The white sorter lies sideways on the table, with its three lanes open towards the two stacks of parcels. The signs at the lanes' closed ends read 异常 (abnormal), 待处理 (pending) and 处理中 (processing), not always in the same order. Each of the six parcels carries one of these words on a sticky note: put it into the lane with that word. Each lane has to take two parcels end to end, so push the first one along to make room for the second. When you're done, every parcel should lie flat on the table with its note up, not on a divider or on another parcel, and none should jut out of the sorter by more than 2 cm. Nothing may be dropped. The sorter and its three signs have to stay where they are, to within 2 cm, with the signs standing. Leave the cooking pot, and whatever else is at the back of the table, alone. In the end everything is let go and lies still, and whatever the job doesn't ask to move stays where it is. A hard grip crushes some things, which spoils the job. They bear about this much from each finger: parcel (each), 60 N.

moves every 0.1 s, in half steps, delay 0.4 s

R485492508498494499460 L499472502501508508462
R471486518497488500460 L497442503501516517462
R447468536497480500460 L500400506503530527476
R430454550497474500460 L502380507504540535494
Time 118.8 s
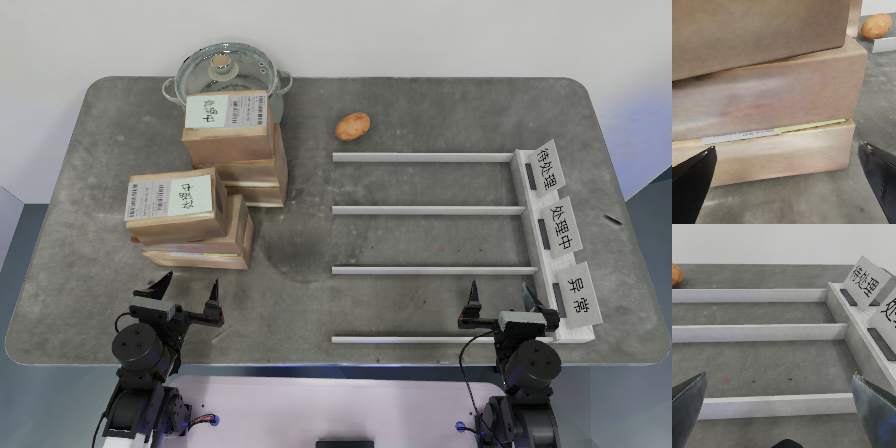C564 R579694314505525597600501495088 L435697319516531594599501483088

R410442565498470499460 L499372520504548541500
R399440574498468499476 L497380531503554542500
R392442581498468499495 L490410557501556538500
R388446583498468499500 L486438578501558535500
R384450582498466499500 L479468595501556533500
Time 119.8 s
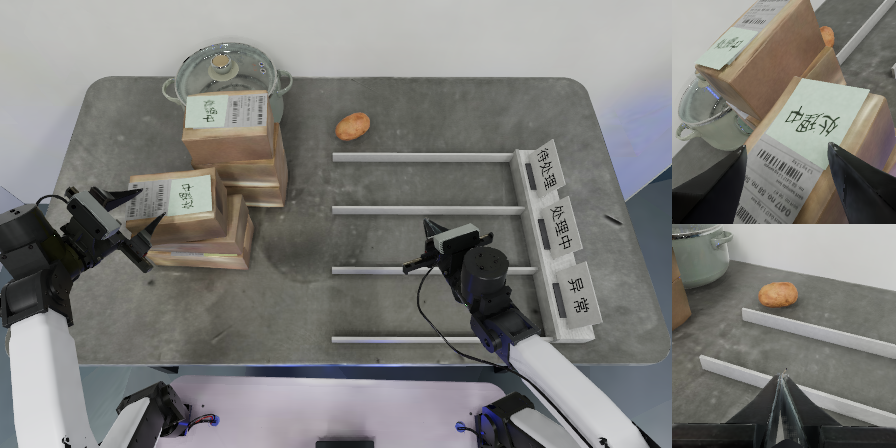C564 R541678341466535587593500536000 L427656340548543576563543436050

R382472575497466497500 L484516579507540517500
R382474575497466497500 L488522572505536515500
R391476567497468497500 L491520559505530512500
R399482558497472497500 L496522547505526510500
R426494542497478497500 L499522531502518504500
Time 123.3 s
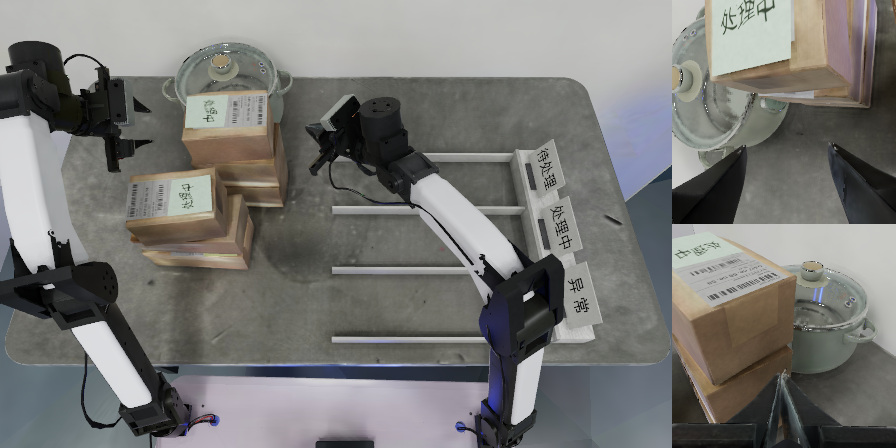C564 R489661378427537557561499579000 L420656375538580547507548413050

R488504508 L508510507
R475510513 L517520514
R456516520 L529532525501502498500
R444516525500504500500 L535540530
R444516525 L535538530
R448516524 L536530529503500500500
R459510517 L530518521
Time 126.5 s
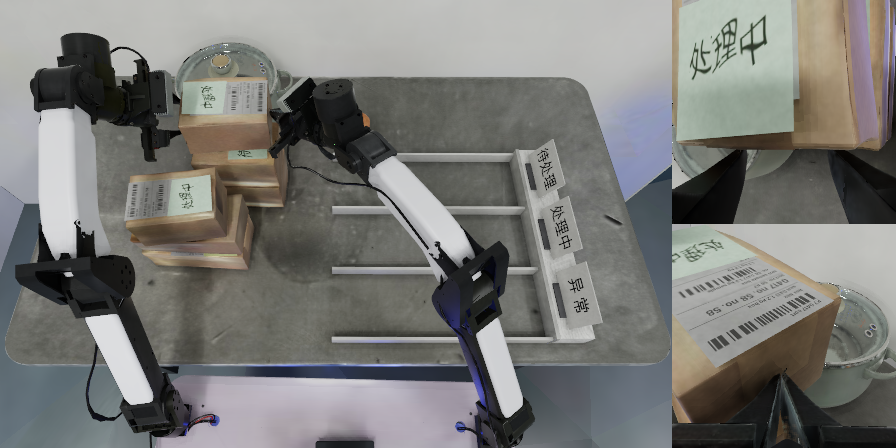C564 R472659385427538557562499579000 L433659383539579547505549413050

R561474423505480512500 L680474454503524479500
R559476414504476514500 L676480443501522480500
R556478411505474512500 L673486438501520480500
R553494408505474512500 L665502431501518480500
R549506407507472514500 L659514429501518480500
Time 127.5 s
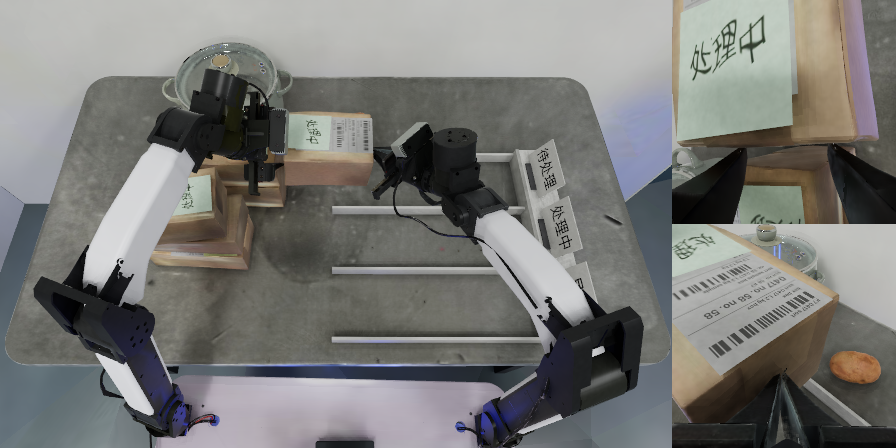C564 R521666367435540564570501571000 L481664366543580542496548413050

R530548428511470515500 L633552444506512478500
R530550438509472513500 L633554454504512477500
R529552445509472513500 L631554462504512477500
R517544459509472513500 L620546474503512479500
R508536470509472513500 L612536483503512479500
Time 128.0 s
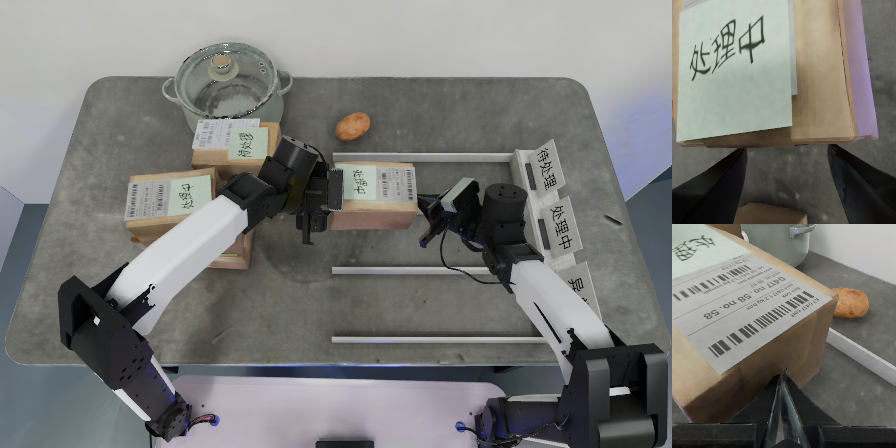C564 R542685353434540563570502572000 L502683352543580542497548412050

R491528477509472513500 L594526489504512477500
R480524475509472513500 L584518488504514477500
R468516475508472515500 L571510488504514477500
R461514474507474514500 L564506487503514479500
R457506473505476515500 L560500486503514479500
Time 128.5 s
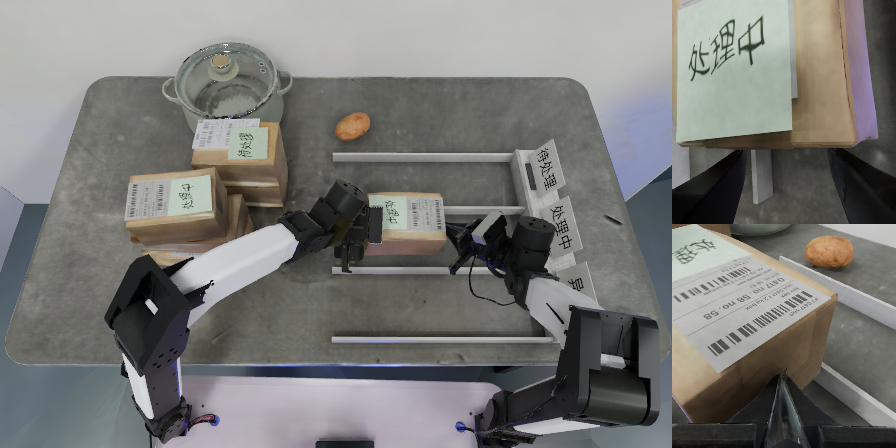C564 R558703348434540564570502571000 L518703348542580543498548413050

R457502473504476514500 L558496484503514479500
R458490475504476514500 L558484484501516477500
R458484475504476514500 L558474484501516477500
R458484475501476514500 L558472484501516477500
R458484475501478514500 L557472483501516477500
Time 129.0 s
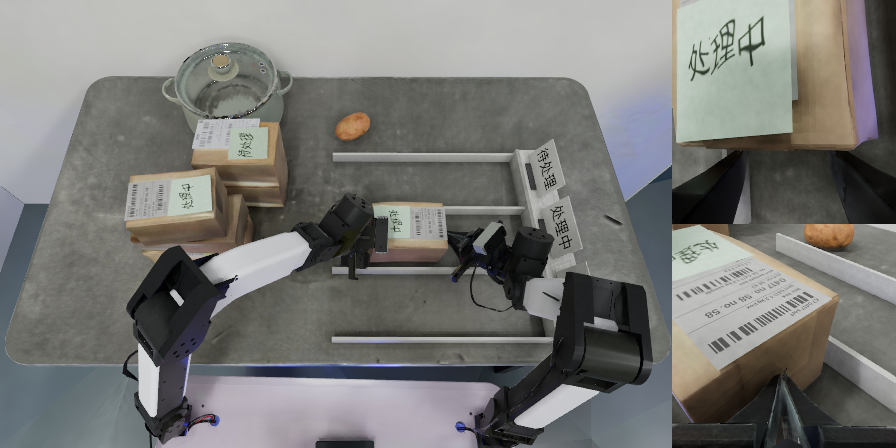C564 R561712348433539564569501572000 L521712348542580544498549413050

R458484475501478514500 L557472483501516477500
R458484475501478514500 L557472483501516477500
R458484475501478514500 L557472483500516479500
R457484473501478514500 L557472483500516479500
R472484484501484508500 L536482489500510487500
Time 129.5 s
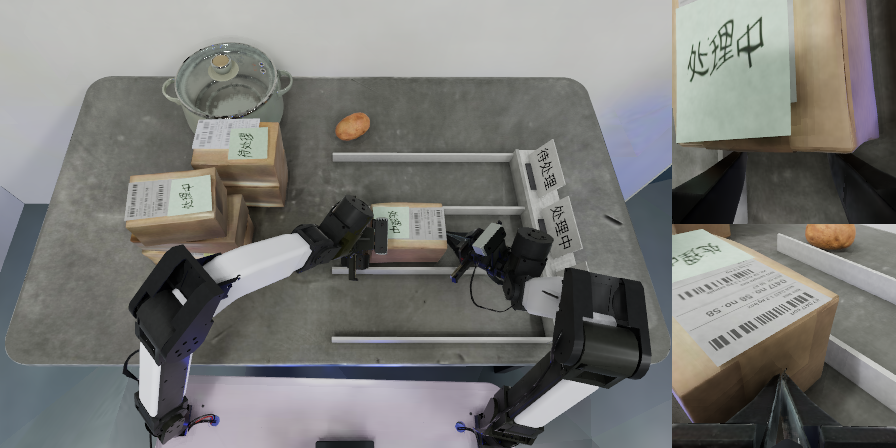C564 R561713348433538563569500573000 L521713348541580544499549413050

R485482493502492504500 L514492496501504496500
R500478494503494503500 L506496500501502498500
R514478499504498501500 L502498501500500500500
R516462500509498502500
R511448499513498503500
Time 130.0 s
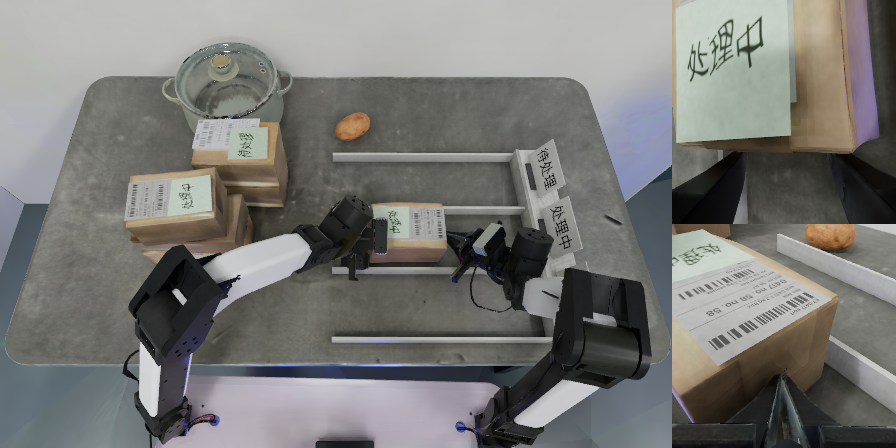C564 R561712348433538563569500573000 L521713348541580544499549413050

R508440499524498505500 L523496501500502497500
R507440501534498506500 L541496501501504496500
R503454500530498505500 L559498499501504493500
R499464502524498505500 L568498498499504492500
R497482500512500505500 L574498500499504492500
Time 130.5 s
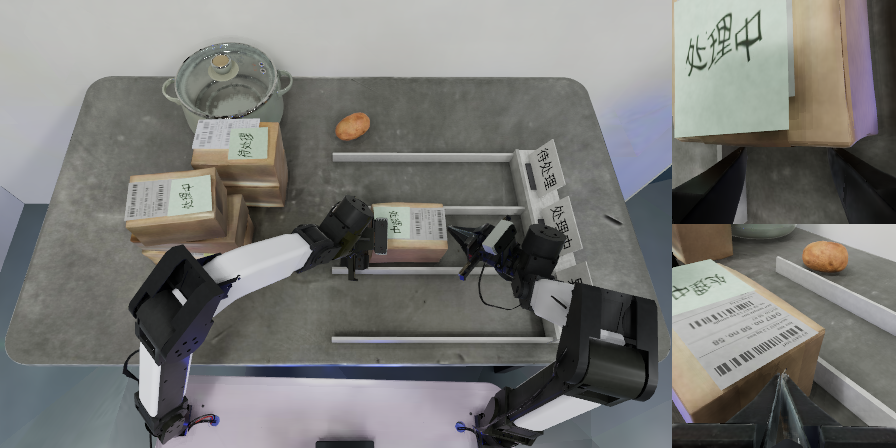C564 R563704348431532565567495574000 L521713348541580544499549413050

R500490500 L577500500499504492500
R500494500 L574502498498504493500
L571502498498502493500
L559502499498502493500
L549502498
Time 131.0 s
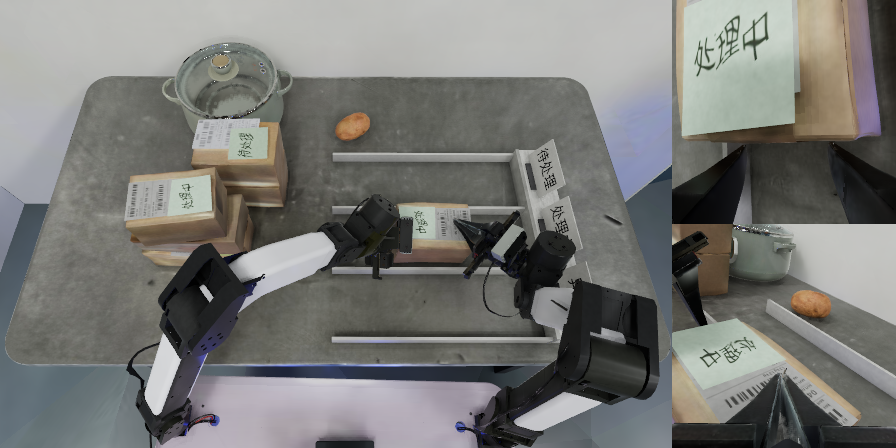C564 R564696348430517569567484572000 L536713348546577543498550413050

L527502499
L511502499
L503504500
L502504501
L502504501
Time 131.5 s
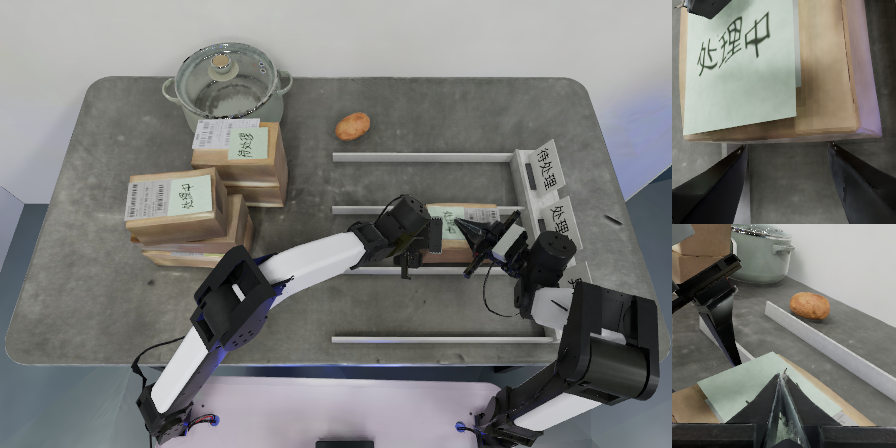C564 R564696348430517569567484572000 L550713348550576542498549413050

L502504501
hold
hold
hold
hold
R489496504497500500500 L485482503
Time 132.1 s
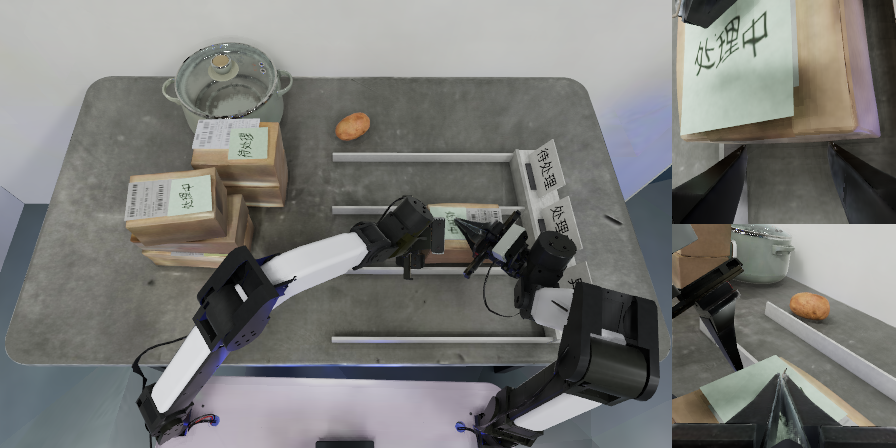C564 R564696348430517569568485572000 L550713348550576542498549413050

R479490509496500499500 L469464502
R467484517491500498500 L440432517499502502500
R460482521489500498500 L420412531497504503500
R448482526486502498500 L397418543495506506500
R440484530483502498500 L386432547493506508500
R433484535481502497500 L380442547493506508500
R433486537481502497500 L381442545493508508500
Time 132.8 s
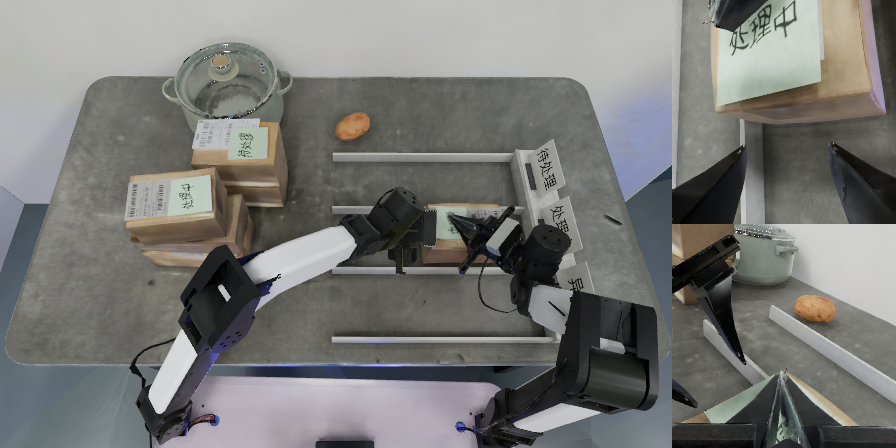C564 R559693350429520568567487573000 L544704350551576541499548413050

R432488536481504497500 L381444545493508505500
R433490535481504497500 L380446544495508503500
R430490535481502497500 L378450543495508503500
R430490535481502497500 L378450540497508503500
R430492535481504497500 L378452537497508503500
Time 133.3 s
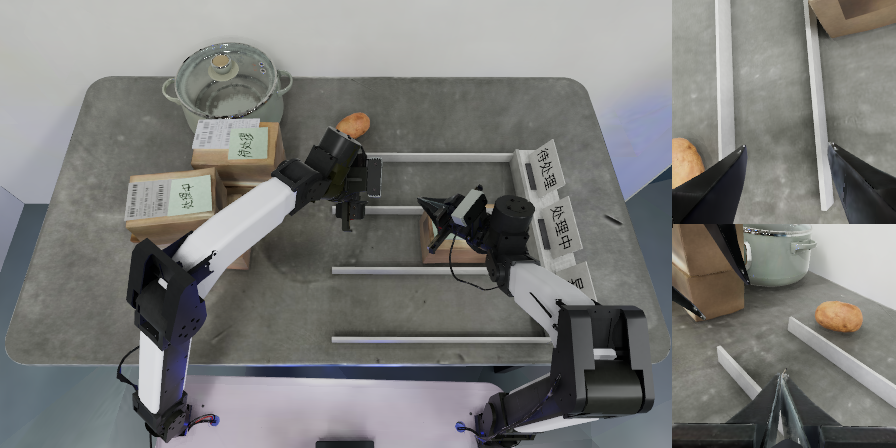C564 R543689357429529564565495575000 L516688364549579538497545411050

R432490533483504496500 L378458537496508502500
R432490533483504496500 L375466535497506500500
R429490534483502496500 L375470532498506499500
R429492534483504496500 L373476530503506497500
R428492531483504496500 L371484526504508495500
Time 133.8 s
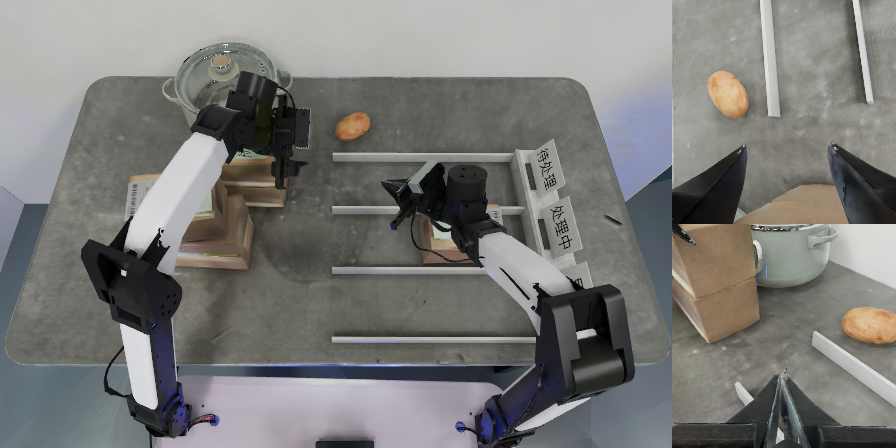C564 R525686365429540558565505576000 L486674378549579537495544410050

R431490530484504497500 L370500522505508494500
R433492529484504497500 L371514518505508491500
R440494527487504497500 L373528509505510488500
R446496522487504497500 L374538499505510488500
R459498520490504496500 L389546478499508489500
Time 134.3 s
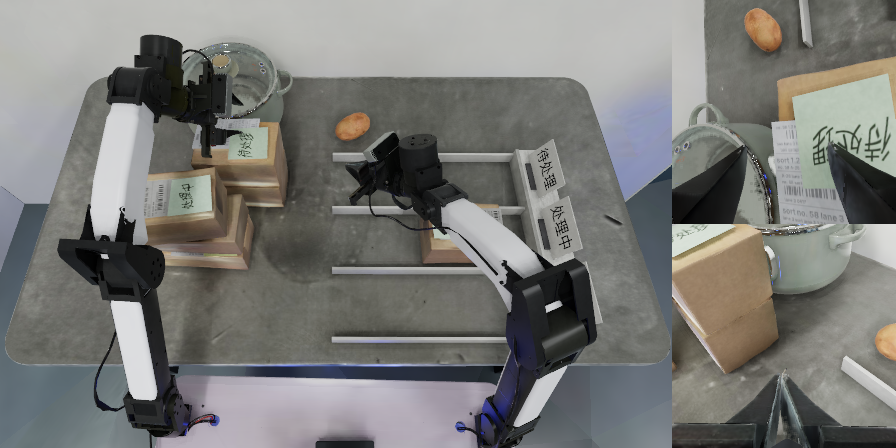C564 R506683372431549553566513574000 L454667389551576540496548413050

R467498517491502498500 L404548464496508489500
R475500513 L438534459495506490500
R482500508 L460522460494504492500
R489500506 L488506474495504496500
R495500506 L502494486
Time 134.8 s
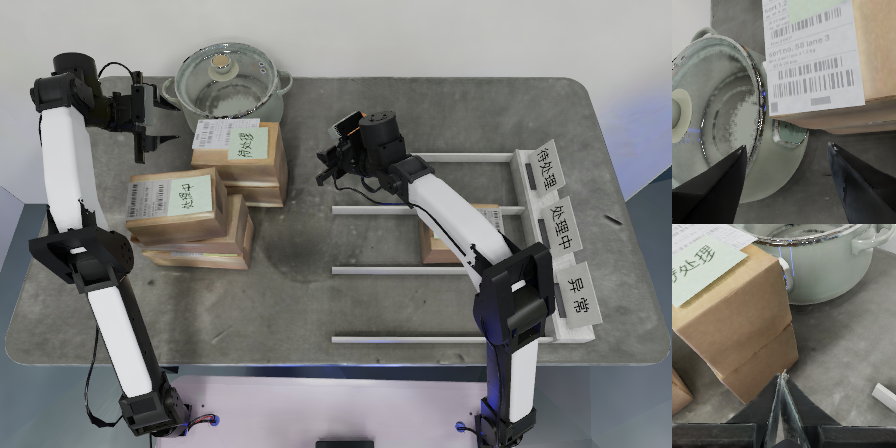C564 R493681377432555548567520572000 L422676391557571541498551414050

R499500507 L506492490
R499500507 L506494490
R499500507 L506496490
R499498507 L507496492
R499498504 L505496494
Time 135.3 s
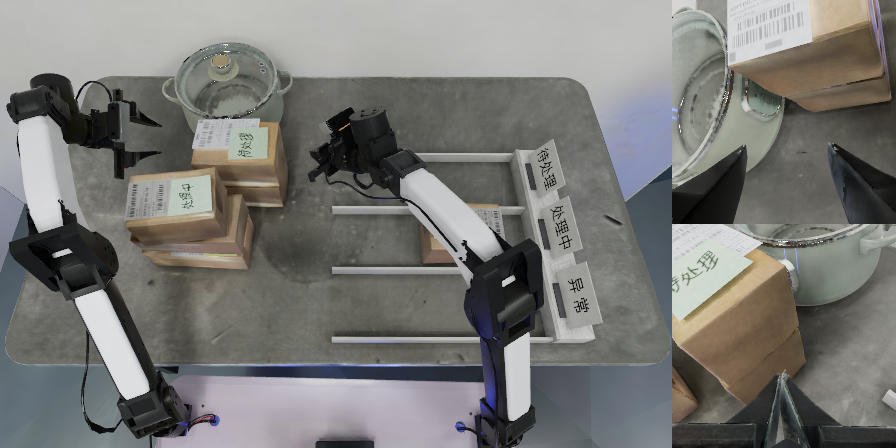C564 R490681378432556547567522571000 L414680387560571538498549413050

L503498497
hold
hold
hold
hold
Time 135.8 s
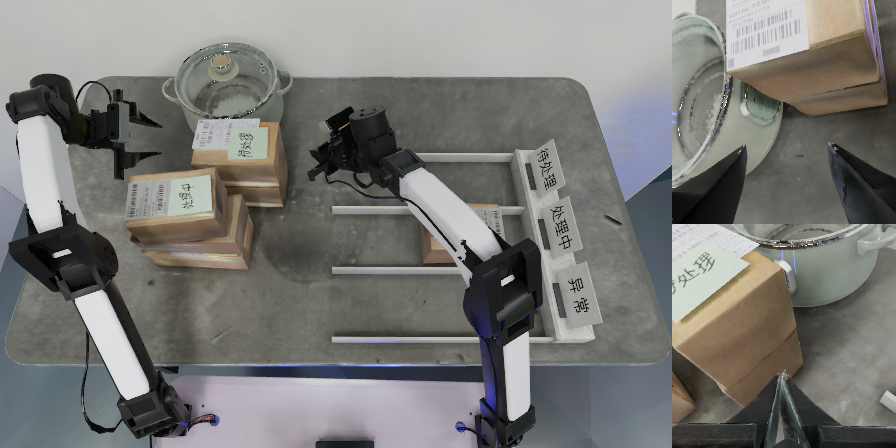C564 R490681379433556548567521571000 L414680386561570537498548412050

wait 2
R489508504 L510510501
R476516506 L521520503
R460526510 L536528510
R450530515 L544532517
R449528516 L545532518
R451526513 L541530517
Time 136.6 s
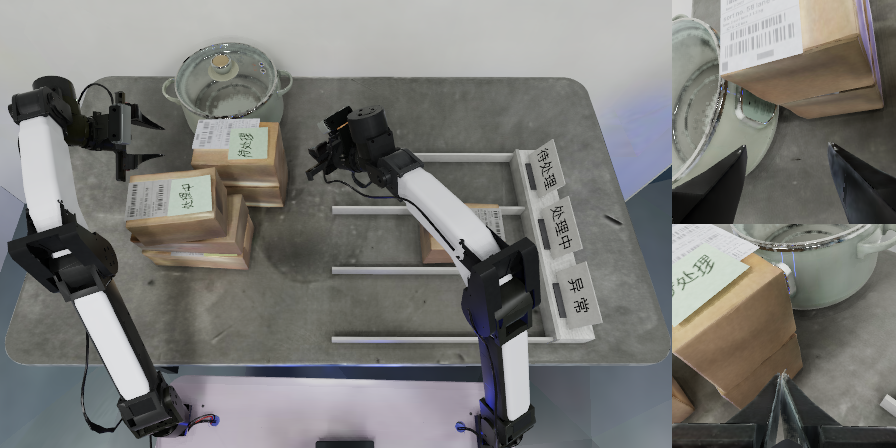C564 R489681379432556548567520571000 L416681385561570536498547412050

R461518511 L531520513
R469514508 L524512512
R468504491496496502500 L530498505503502497500
R461498474495490506500 L541488498502508489500
R454494465496484510500 L552480492502510483500
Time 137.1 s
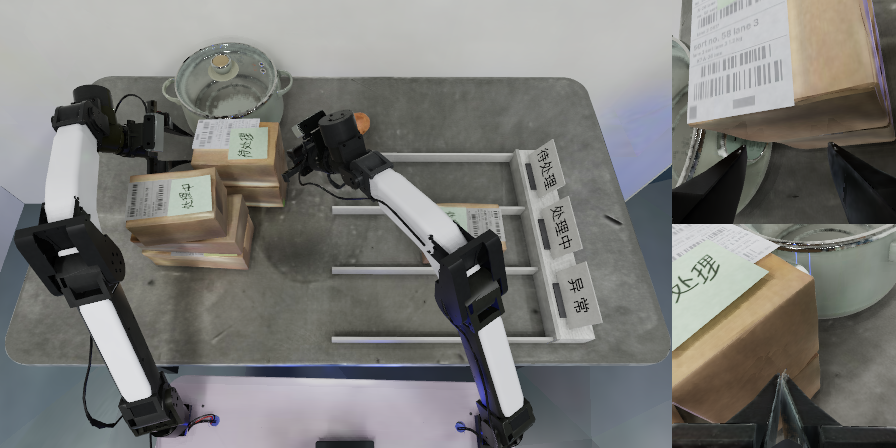C564 R477688383432556548567520572000 L428689387562570535497548412050

R444488457498480511500 L562474490501514480500
R446470459498480511500 L560458491503514479500
R446452459500478513500 L559442493503514479500
R447442457500478513500 L560434491503514479500
R449442456498478511500 L560434489501514477500
